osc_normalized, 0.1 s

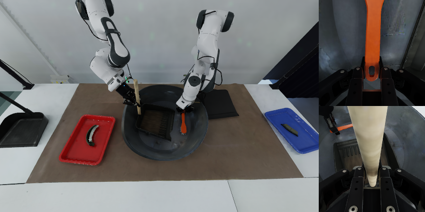R 534 -134 210, 35 68 -64, 88 -47 -1, 21. L 490 182 23, -1 0 -100, -8 -100 1, 24. Camera 977 -40 803, -58 4 -81, 3 100 3

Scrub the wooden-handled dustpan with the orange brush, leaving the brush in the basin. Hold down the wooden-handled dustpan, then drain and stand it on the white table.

[0.000, 0.000, 0.000, 0.000, 0.000, 0.000, 1.00, -0.002, -0.001, 0.000, -0.006, 0.001, 0.004, -0.09]
